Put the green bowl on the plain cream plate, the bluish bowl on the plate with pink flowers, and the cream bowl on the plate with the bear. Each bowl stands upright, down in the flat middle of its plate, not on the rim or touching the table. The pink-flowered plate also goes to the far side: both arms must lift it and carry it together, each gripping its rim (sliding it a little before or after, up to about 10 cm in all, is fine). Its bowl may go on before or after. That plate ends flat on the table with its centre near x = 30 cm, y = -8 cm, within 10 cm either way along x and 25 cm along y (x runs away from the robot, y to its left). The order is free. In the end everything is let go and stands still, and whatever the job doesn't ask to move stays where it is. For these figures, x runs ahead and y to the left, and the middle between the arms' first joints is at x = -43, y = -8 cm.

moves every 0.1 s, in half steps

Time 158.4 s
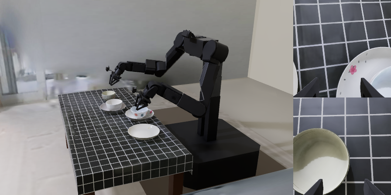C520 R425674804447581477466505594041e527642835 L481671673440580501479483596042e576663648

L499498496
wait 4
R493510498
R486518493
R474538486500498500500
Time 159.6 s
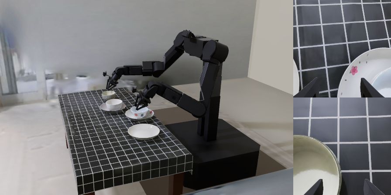C520 R419686804445581477467504594041e521641831 L481671672440580500479484596042e576663648

R487540475
R491526475
R492518471
R492508471498496501460
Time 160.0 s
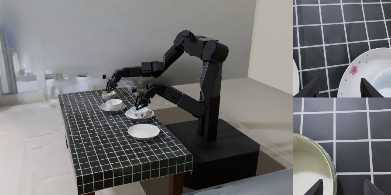C520 R418691805446581478467504594034e520641830 L481671672440580500479484596042e576663648

R494502469498496501460
R495500472498498501473
R495500472498496501493
R497502472
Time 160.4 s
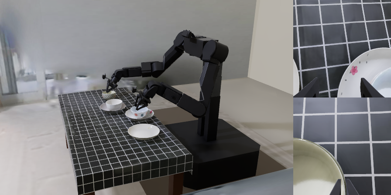C520 R417690804446581477467505594005e520641829 L481671672440580500479484596042e576663648

R495502474
R498506478
R499488482
R503470487
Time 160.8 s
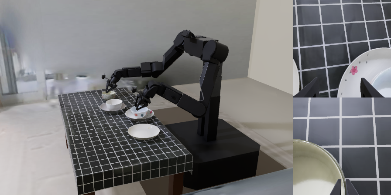C520 R417690802447582477467505594004e519642828 L481671672440580500479484596042e576663648

R499426490
R493382489498498507496
R487370497497498513496
R484374509500498515496
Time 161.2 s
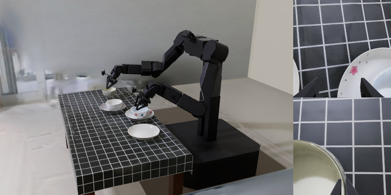C520 R419679798451584476466507594004e519641829 L481671672440580500479484596042e576663648

R484412519501500512496
R483434515500500515496
R487454512499500511496
R489460513500500508496
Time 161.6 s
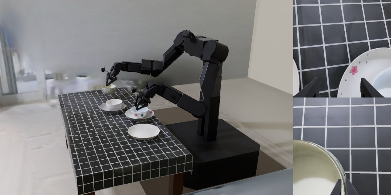C520 R418675799450583476466506594004e519640830 L481671672440580500479484596042e576663648

R489460513500502508496
R489460513500502508496
R491464511500500508496
R494476508
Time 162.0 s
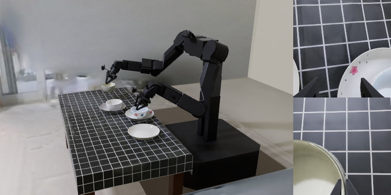C520 R417671801447582476466505594004e519639831 L481671672440580500479484596042e576663648

R497490503
hold
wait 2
R502496485
R506492469
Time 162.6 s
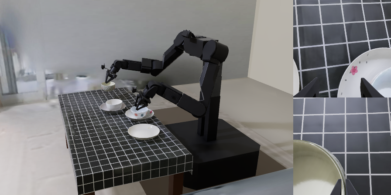C520 R417669801446581477467505594004e519639831 L481671672440580500479484596042e576663648

R511488441
R515488419
R518494404498494501496
R518494400498494501496
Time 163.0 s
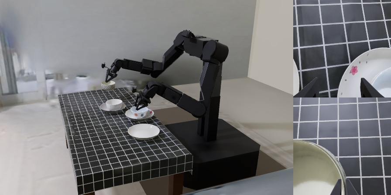C520 R419665790445581477468505595004e518642827 L481671672440580500479484596042e576663648

R518490406
R517486402
R513492424500494500496
R515494425
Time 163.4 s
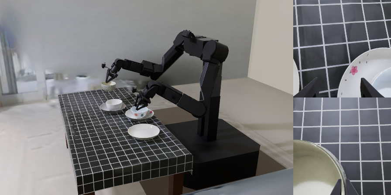C520 R421661778445581477467505594004e516645821 L481671672440580500479484596042e576663648

R515494425
R518490404e481508462
R515492417498494501496e483502474
R517494425500494500496
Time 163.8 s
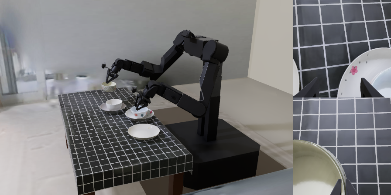C520 R423659767445581477468505594004e513645816 L481671672440580500479484596042e576663648

R519494424
R521490401
R519494416498492501496
R516502423498494501496e483500469
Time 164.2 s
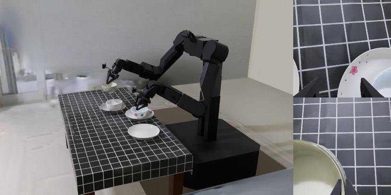C520 R426657754446581476468506594004e510647809 L481671672440580500479484596042e576663648

R517508425e481498468
R519506410504494499496
R516504429
R519516424
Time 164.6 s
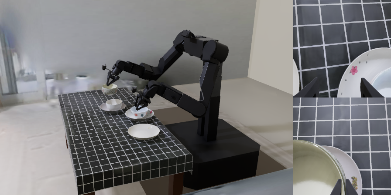C520 R427656744446581477467505594004e507646803 L481671672440580500479484596042e576663648

R518530427
R521538409
R519536426e491504461
R516540438e493502467
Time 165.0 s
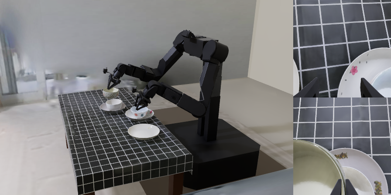C520 R430660731445580475465506594004e507648796 L481671672440580500479484596042e576663648

R512544443
R513552432
R519546433
R521544430
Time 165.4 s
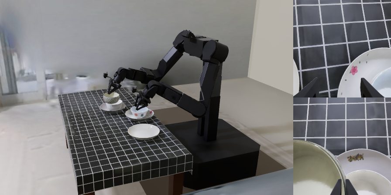C520 R432665721445580475466506594004e506650789 L481671672440580500479484596042e576663648

R515544434
R520552422
R523542432
R520542435
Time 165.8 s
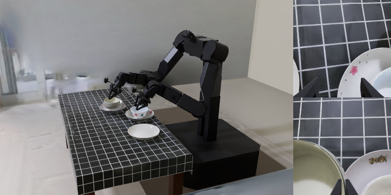C520 R434671711446580475466506594004e507651780 L481671672440580500479484596042e576663648

R514544436
R520550422
R525542431
R523542440
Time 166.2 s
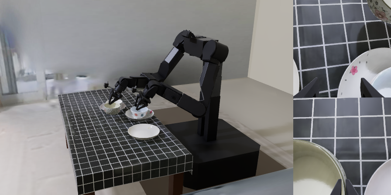C520 R435676701446580475466507594004e508652772 L481671672440580500479484596042e576663648

R514542451
R519546447
R522540451
R517538464
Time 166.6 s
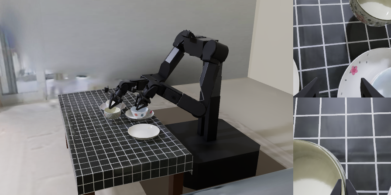C520 R436682695446580475467507594004e509652767 L481671672440580500479484596042e576663648

R512536476
R513536480
R517532477
R518530476e499498488
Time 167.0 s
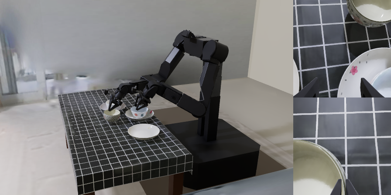C520 R436685694445580476467506594004e509652765 L481671672440580500479484596042e576663648

R519526478e497496490
R514526484
R506524492
R509528494
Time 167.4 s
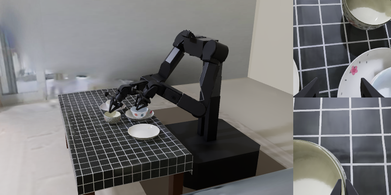C520 R436688693445580476467506594004e509651765 L481671672440580500479484596042e576663648

R512522491
R514518490
R513516488
R513516488
R513516488
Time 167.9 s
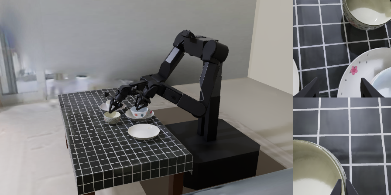C520 R436688693445580476467506594004e509651765 L481671672440580500479484596042e576663648

R513516488
R513512488
R512512491
R509510495
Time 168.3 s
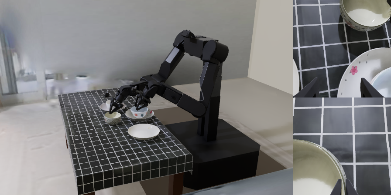C520 R437689692446580476466506594004e509651764 L481671672440580500479484596042e576663648

R506510498
R504510501
R506510500
R504510501
R504508501
R502506501
R502506501
R502506501500500500514
R502506501500500500505
R502506501
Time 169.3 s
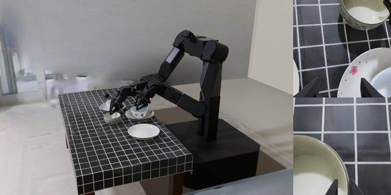C520 R437690691446581476466505594009e509651764 L481671672440580500479484596042e576663648

hold
hold
hold
hold
R501498502498500501516
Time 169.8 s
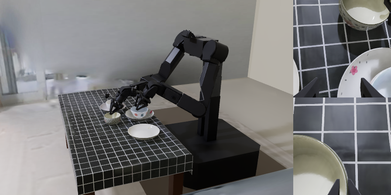C520 R437690691446581476466505594010e509651764 L481671672440580500479484596042e576663648

R501498502498500501516
R501486504500502500517
R499468502501500502508
R499438502497500505506 Le497490482
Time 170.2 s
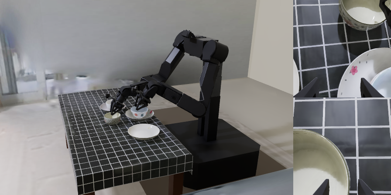C520 R439689691448582476467506594029e510652764 L481671672440580500478483596042e576663648

R500416506497500505500 Le494488479
R513418524493502506505
R520430544489508507500 L499500504
R517456541491506506500 L502502506
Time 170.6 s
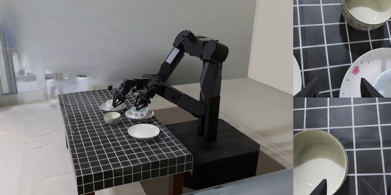C520 R444677695447581474469510595034e511654769 L481671671440580500479484596042e575662645

R528476544491506505505 L495502505
R535476553488510503505 L491504505e486486485
R542476565484512502500 L484504502e481484482
R524480550490510503500 L488500495
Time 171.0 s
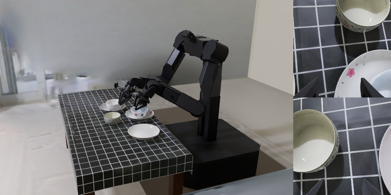C520 R453676702447580472475517595038e518659776 L479671673440580501479483596042e572660645

R523474546491508505505 L468506490493496498500
R532472549486510504505e525516547 L446514492493496496500
R535478559486512504500 L436512492493496498500
R521486546492506502500 L441508504496498499500
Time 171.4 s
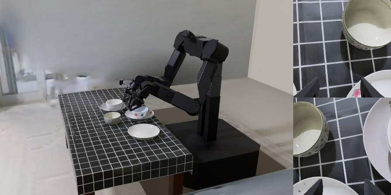C520 R460674710446578469481524595042e523663783 L470672670440580495477488597042e566657645

R508482523495502503500 L452516505495498495500
R498480517 L455514504495498495500e456478508
R499488521499504502500 L459506503
R498492523 L469504502498498499500
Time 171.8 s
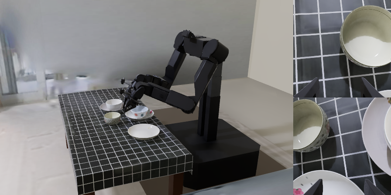C520 R463673711446577468482527595042e525664784 L462674670442581492475492597042e559654647

R495492520 L478508504
R491490519 L482506509
R490490517 L481504507498500499500
R490490515 L481502505
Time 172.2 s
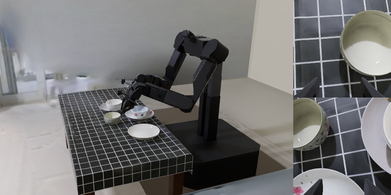C520 R463673711446577468482527595042e526664785 L459675670442581490474493596042e556653648

R490490515e484490519 L479500508
R490492515e484490519 L481500505
R494492508 L487500506
R497488495 L493500506
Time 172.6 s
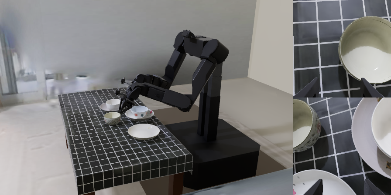C520 R462673715445578470484526595042e525663787 L457675670443581490475494597042e554652649

R498490492 L497500505
R498494494 L498498507
R501498496 L497498505
L497498505
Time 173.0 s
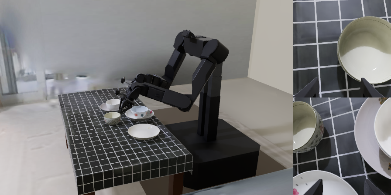C520 R462672714445577469483526595042e524663787 L456675670442581490475494597042e554652649

hold
hold
hold
L494506500498498501500
L485512498
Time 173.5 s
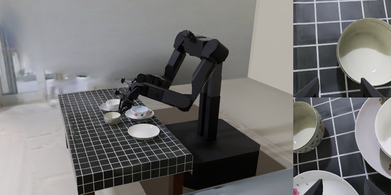C520 R462672714445577469483526595042e524663787 L455676670442581490474494596042e553651649

L467524494
L454534490
L454542483499496496500
L459546480498496494500
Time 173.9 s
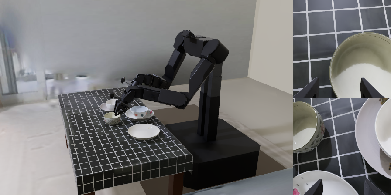C520 R462672714445577469483526595042e524663787 L447682671441580489476495597042e548649653

L473544478501496496500
L484538478501494498500
L493534481501494498500
L496530486
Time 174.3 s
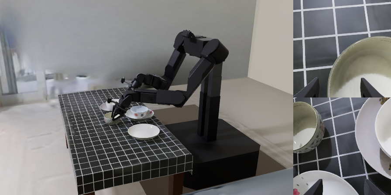C520 R462672714445577469483526595042e524663787 L443689669443581488476497597042e545648655

L495516489
L497510488
L497502488504496501460
L497496488504496501460
